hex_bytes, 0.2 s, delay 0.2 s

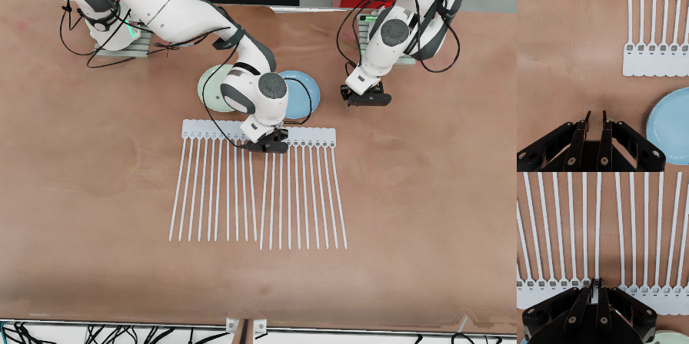R 43 1004 440, 0 100 1, -100 0 5, 12. L 349 982 585, 0 100 1, -100 0 3, 27. Camera 1022, 1 95 31, 100 -1 0

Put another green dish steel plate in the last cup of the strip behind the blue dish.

800800800800800800B0C800800800800800800B2D
